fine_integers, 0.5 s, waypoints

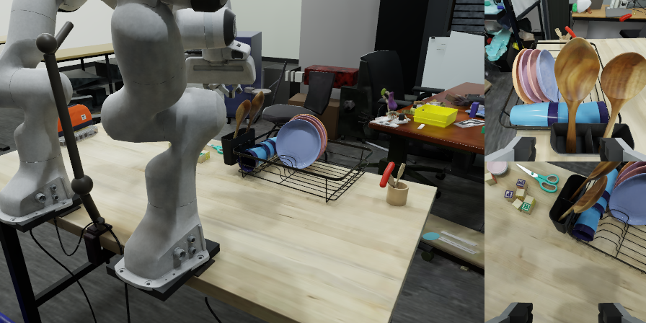R 335 -162 321, 16 6 -99, 37 -93 1, 48. L 581 -46 263, -6 -68 -73, -100 8 1, 48. Camera -598 -808 593, 78 48 -39, 52 -85 -1
33513,-16159,32150,-30465,-5885,-2641,4849,58121,-4578,26325,17026,-18339,6669,4768

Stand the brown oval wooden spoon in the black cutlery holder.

33510,-16161,32122,-30470,-5886,-2629,4868,57278,-4200,25934,17084,-18358,6324,4825
